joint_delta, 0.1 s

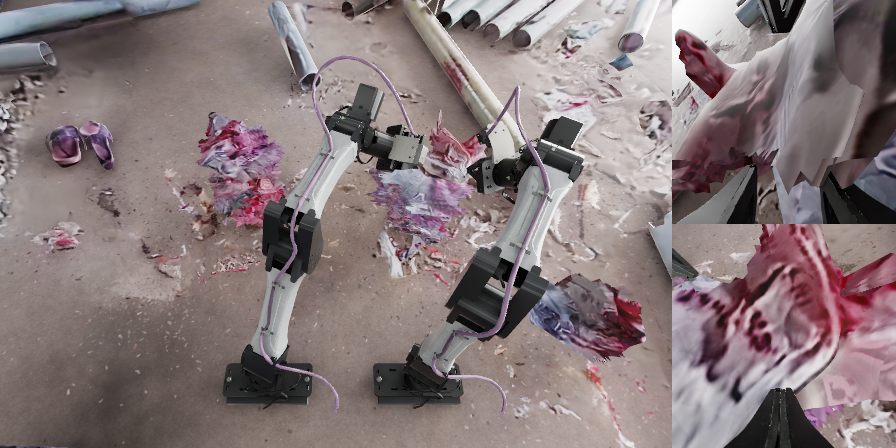R joints -33 97 102 -65 -41 -43, 388 -288 324, 67 35 -66, 39 -92 -8, 0. L joints -25 128 133 -53 53 83, 432 -178 311, 3 -89 -46, -77 27 -58, 32. Camera -144 19 915, 55 0 -84, 0 -100 0

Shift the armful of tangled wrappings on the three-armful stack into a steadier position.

R504520526454503496500 L493525555449505500501
